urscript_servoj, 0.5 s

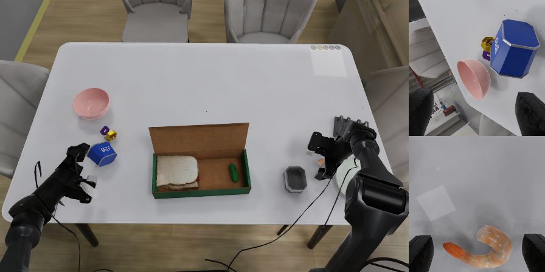R joints -20 117 -81 8 57 -87, 376 -415 18, 4 8 -100, 88 -47 0, 73. L joints 26 76 -31 85 -31 46, 341 336 158, 84 -15 -52, -41 44 -80, 67. Camera -3 -5 896, 49 -1 -87, -1 -100 1
servoj([-0.3544, 2.0437, -1.4147, 0.1417, 0.9893, -1.5212]) # right
rq_move(31) # right
servoj([0.4514, 1.3181, -0.5484, 1.4880, -0.5404, 0.8015]) # left
rq_move(50) # left

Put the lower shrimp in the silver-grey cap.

servoj([-0.3499, 2.0428, -1.4070, 0.1352, 0.9778, -1.5136]) # right
rq_move(60) # right
rq_move(48) # left
